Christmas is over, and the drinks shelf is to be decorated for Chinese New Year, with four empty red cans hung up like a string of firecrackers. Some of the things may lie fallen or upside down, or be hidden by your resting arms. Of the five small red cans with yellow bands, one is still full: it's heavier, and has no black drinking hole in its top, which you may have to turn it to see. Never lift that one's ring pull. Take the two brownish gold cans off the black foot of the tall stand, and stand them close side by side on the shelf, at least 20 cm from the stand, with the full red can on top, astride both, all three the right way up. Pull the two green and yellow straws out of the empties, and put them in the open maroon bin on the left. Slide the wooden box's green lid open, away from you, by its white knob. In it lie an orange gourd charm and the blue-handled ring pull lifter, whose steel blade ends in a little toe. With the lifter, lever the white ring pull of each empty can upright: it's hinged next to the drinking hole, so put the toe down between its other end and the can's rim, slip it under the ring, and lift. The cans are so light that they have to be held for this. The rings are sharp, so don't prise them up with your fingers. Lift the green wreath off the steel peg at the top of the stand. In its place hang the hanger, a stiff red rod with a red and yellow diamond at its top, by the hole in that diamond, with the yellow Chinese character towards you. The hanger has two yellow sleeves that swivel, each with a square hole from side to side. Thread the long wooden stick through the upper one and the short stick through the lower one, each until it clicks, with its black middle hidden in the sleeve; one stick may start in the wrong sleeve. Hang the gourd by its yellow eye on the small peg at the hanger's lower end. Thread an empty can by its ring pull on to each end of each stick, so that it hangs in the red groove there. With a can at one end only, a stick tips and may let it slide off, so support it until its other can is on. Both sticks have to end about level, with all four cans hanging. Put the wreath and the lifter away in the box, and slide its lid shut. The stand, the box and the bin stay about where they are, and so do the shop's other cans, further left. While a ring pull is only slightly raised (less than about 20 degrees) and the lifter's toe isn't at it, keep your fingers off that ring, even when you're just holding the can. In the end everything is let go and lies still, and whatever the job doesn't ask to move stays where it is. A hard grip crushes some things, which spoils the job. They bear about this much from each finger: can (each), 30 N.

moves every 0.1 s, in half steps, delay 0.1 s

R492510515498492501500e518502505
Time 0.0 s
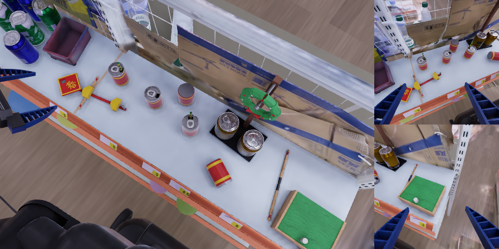C572 R597668208512558581599500485102e540633113 L421642315567557547560496420102e362642234

R473538553493474503500e562508517
R446570591484452503500e612508539
R427586602476438501500e638500560
R427584587471436496500e634486575
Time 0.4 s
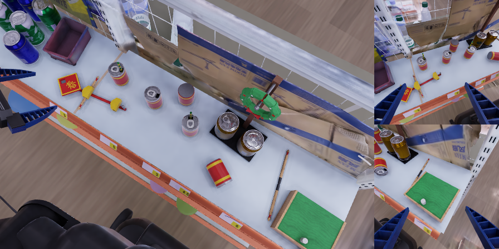C572 R588680222489566574599501513102e554633119 L421642315567557547560496420102e362642234

R445570556473446491500e608476572
R469544528480466490500e565478551
R489520510491486495500e527490523
R497504504
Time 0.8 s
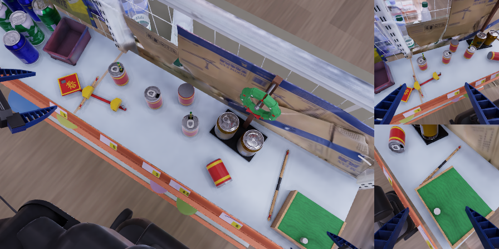C572 R581690230476577560592500538102e570630129 L421642315567557547560496420102e362642234

hold
hold
hold
R500508500500500500495
R500514500500500500495
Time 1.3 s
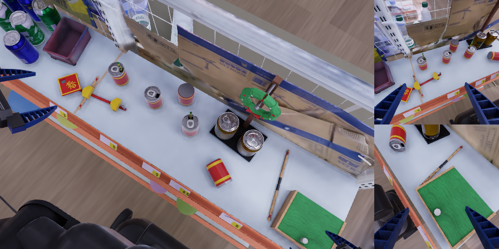C572 R581690230475576560592500538101e571630129 L421642315567557547560496420102e362642234

R500516500500500500490
R502514499500500500490
R502514499499500498490
R502512499499500498490
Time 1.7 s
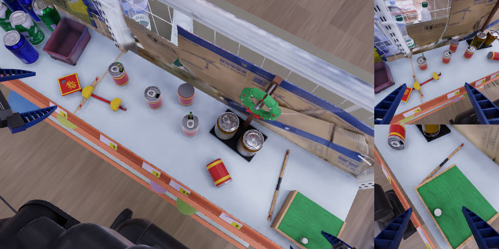C572 R581693230476577560592500538088e571631129 L421642315567557547560496420102e362642234

R498510501500500500490
R498510501500500500490
R500510500500500500490
R499508498500500500490
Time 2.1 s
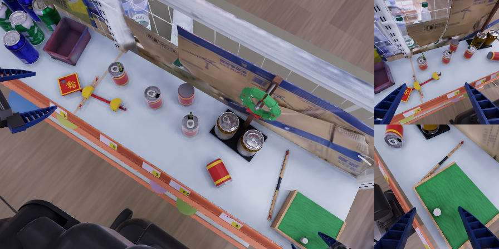C572 R581695230476576560592500538073e571631129 L421642315567557547560496420102e362642234

R500508500500500500490
R500508500500500500490
R502508499500500500490
R502508499500500500490
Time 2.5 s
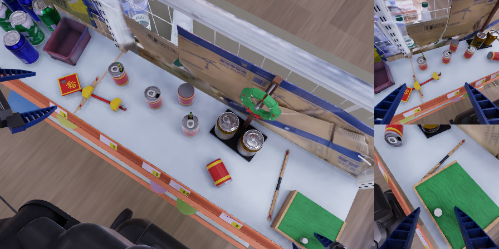C572 R581697230475576560592500538059e571631129 L421642315567557547560496420102e362642234

R502508499499500498490
R500508500499500498490
R498508501500500500490
R497508499500498500490
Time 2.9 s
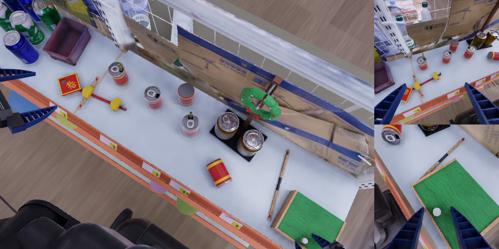C572 R581698230476577560593500538044e571632129 L421642315567557547560496420102e362642234

R500506500500498500491
R502504499500500500490
R500502500500500500490
R500500500500500500490
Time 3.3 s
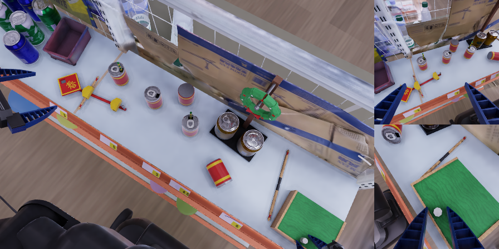C572 R581699230475577559592500538030e571632130 L421642315567557547560496420102e362642234

R500500500500500500490
R500500500500500500490
R500500500500500500490
R500500500500500500491
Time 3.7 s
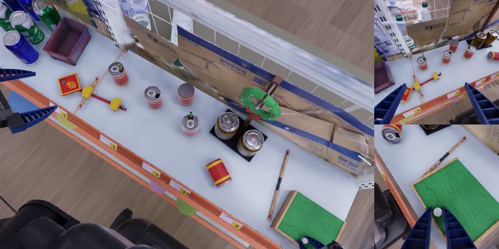C572 R581699230476577560592500538016e571632130 L421642315567557547560496420102e362642234

R500500500500500500493
R500500500500500500493
R500500500500500500495
R500500500500500500505
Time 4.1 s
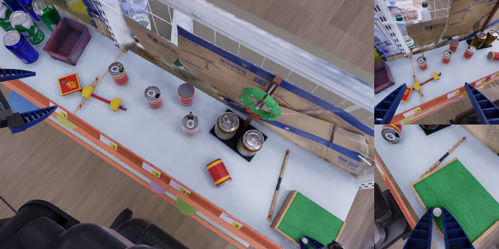C572 R581699230476577560592500538015e571632130 L421642315567557547560496420102e362642234

hold
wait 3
R507500510
R514500520
R517500525
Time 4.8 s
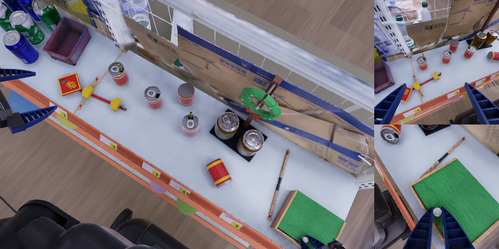C572 R582699232476577560592500538015e573631131 L421642315567557547560496420102e362642234

R517500525
R517500525
R515500522
R515500522
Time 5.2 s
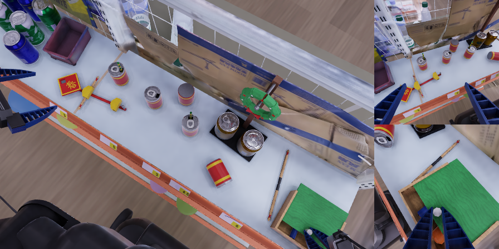C572 R585699236476577560592500538015e577629136 L421642315567557547560496420102e362642234

R516500523
R517500525
R519500524
R519500524
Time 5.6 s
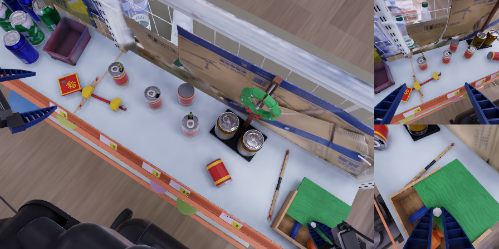C572 R589699241475576560592500538015e581628141 L421642315567557547560496420102e362642234

R515500522
R515500522
R515500522
R515500522
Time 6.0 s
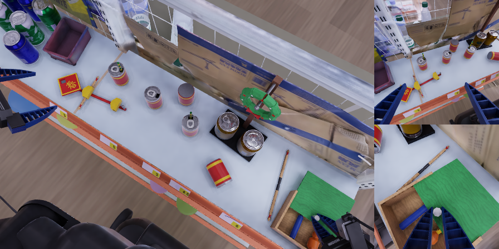C572 R592699245476577560592500538015e584627145 L421642315567557547560496420102e362642234

R514500520
R513500518
R512500516
R512500516
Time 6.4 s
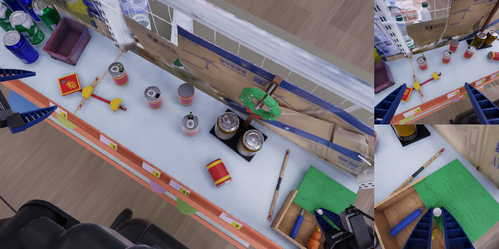C572 R594699249475577559592500538015e585628149 L421642315567557547560496420102e362642234

R511500513
R506500508
R505500506
R505500506
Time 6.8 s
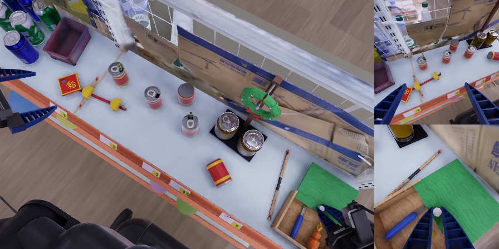C572 R595699251475577559592500538015e586629151 L421642315567557547560496420102e362642234

R506500508
R504500505
hold
R502500499500500500526
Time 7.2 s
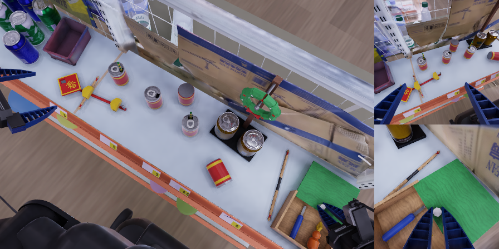C572 R596699252475577559592500538015e587630152 L421642315567557547560496420102e362642234

R502500499500500500526
R503500501500500500517
hold
hold
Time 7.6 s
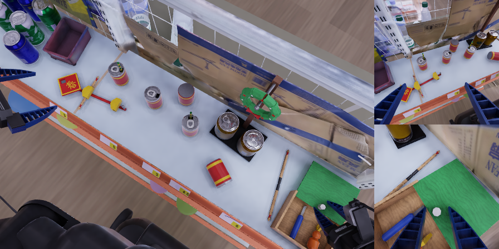C572 R596699252475577559592500538040e587630152 L421642315567557547560496420102e362642234

hold
hold
R500490500
R500476500
R500466500
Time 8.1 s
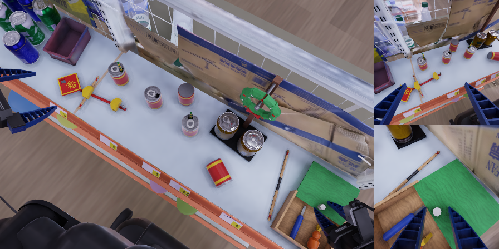C572 R596697252475577559592500538040e587629152 L421642315567557547560496420102e362642234

R500472500
R500486500
R500496500
hold
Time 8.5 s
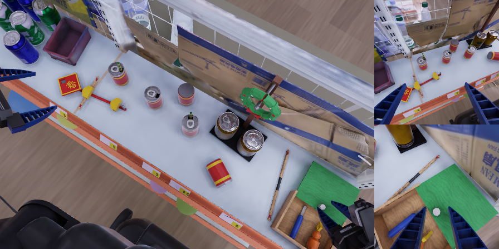C572 R596694252475577559592500538040e587627152 L421642315567557547560496420102e362642234

hold
L500500504498500501500e499494503
L501502515495496504500e495478513
L502504532489492510500e494456529
L506508548485492514500e494436547
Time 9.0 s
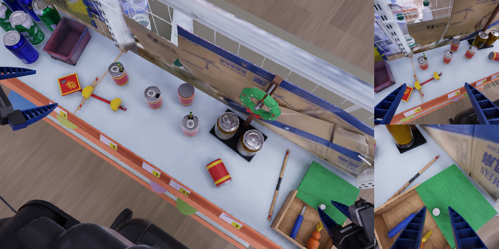C572 R596694252475577559592500538040e587627152 L421643319564561547562494422102e361637237

L514514560483490519500e498420561
L520522568479486521500e509414573
L531532574478486524500e520412586
L539544576479488526500e533416595
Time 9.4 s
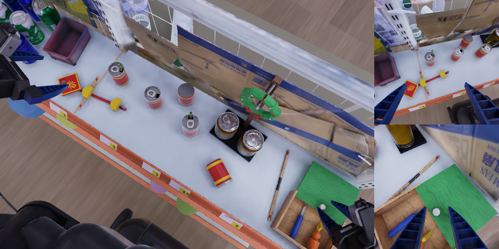C572 R596694252475577559592500539040e587627152 L425646332551575543570493429102e363622251

L549558574481490525500e546426600
L555570567480488523500e557440599
L559580558482490522500e565454597
L560584546485492520500e568470589
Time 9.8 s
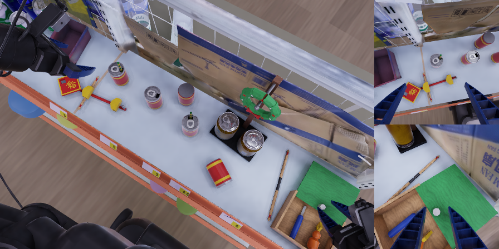C572 R596694252475577559592500539040e587627152 L436659347534587536577496436102e373610270

L557582535486494518500e564484578
L549574523489496514500e557494563
L536558516492498511500e544500545
L520538508495498507500e527502527
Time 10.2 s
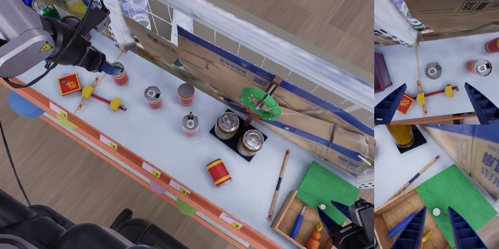C572 R596694252475577559592500539040e587627152 L447673352524592530579499439102e384607283

L506516504e510502511
hold
hold
hold
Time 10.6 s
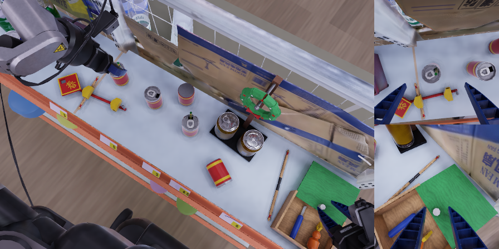C572 R596694252475577559592500539040e587627152 L447675352523593529579500439102e386607286

hold
L502512504500500500495
L505522506500500500495
L506530508500500500492
L506530508500500500492
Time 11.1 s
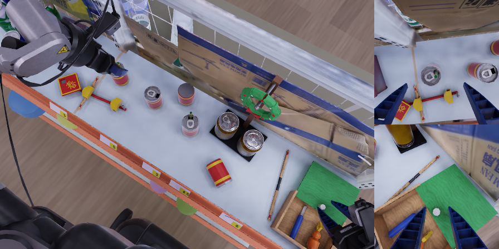C572 R596694252475577559592500539040e587627152 L449678354523593530579500439096e387607287

L503520505500500500492
L503520505500500500492
L505524506500500500492
L505530506498500501492
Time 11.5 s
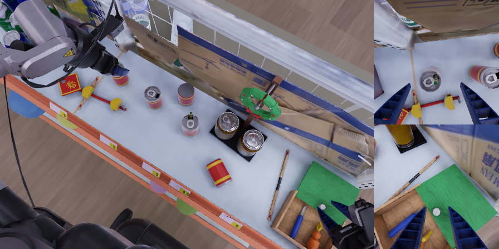C572 R596694252475577559592500539040e587627152 L450683355523592530579500439084e388608288

L506530508500500500492
L503520505500500500492
L500508500498500501492
L500500500500500500492
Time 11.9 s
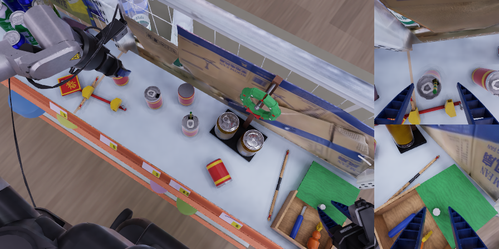C572 R596694252475577559592500539040e587627152 L450686356523593530579500439073e389609290

L500500500500500500492
L500500500500500500492
L500500500500500500492
L500500500500500500492
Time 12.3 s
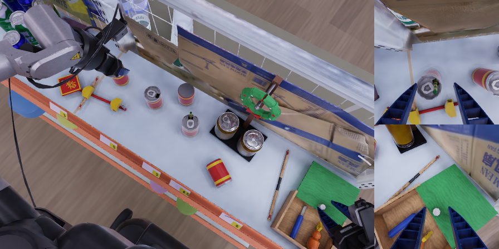C572 R596694252475577559592500539040e587627152 L450686356523593530579500439061e390609290

L500500500500500500492
L500500500500500500492
L500500500500500500492
L500500500500500500492
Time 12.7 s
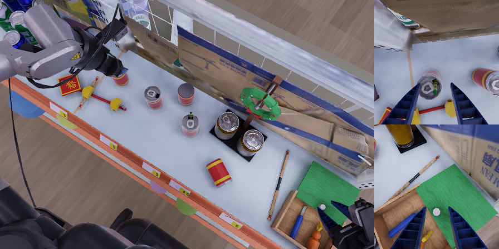C572 R596694252475577559592500539040e587627152 L450686356523593530579500439050e390609290

L500500500500500500492
L500500500500500500492
L500500500500500500492
L500500500500500500492
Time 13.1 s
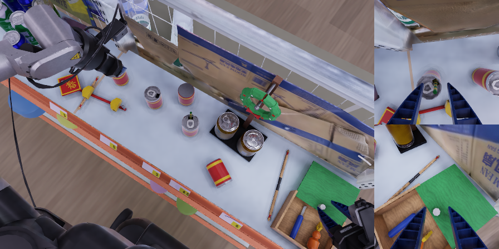C572 R596694252475577559592500539040e587627152 L450686356523593530579500439038e390609290

L500500500500500500492
L500500500500500500492
L500500500500500500492
L500500500500500500492
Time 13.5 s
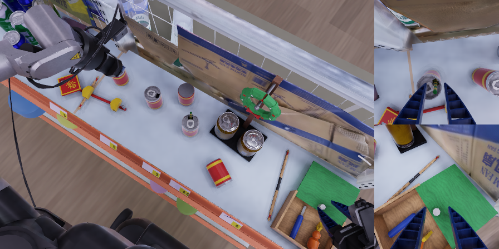C572 R596694252475577559592500539040e587627152 L450686356523593530579500439027e390609290

L500500500500500500492
L500500500500500500492
L500500500500500500492
L500500500500500500492
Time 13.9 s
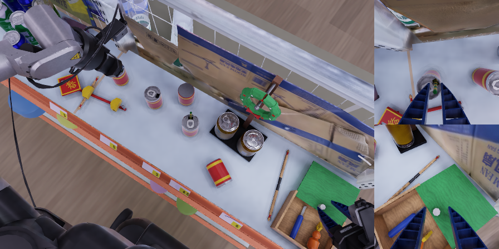C572 R596694252475577559592500539040e587627152 L450686356523593530579500439016e390609290

L500500500500500500493
L500500500500500500495
L500500500500500500495
L500500500500500500495
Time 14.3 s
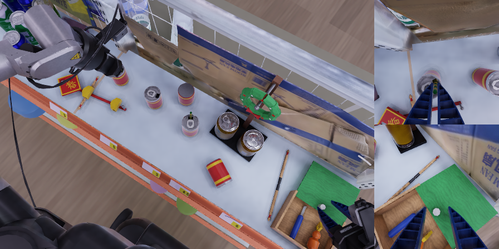C572 R596694252475577559592500539040e587627152 L450686356523593530579500439006e390609290

L500500500500500500495
L500500500500500500495
L500500500500500500495
L500500500500500500506
L500488500
L500476500
L501468502
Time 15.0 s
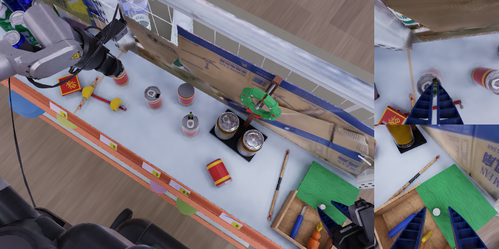C572 R596694252475577559592500539040e587627152 L450685356523593529579500439006e389608289

L501466502
L501468502
L501468502
L501472502
